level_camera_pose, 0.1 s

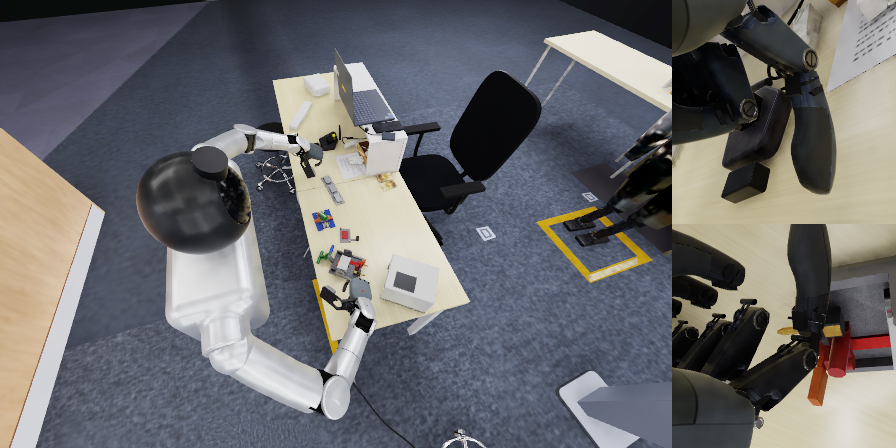R 34 1010 334, -34 94 2, 6 0 100, 38, tips 22 90 51, 6 152 133, -22 87 78, -43 102 82, -63 120 75. L -126 1003 1057, -26 94 24, -95 -20 -24, 31, tips 20 -59 61, 15 -135 136, -18 -101 59, -38 -117 63, -56 -130 67. Camera 1081, 0 83 56, 100 0 0
R509753334466594502506500600038t500500500i500500500m500500500r500500500l500500500 L468751514474594524405480476031t500500500i500500500m500500500r500500500l500500500

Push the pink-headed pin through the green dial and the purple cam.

R509752334466594502506500600040 L469753513486594532403493478027
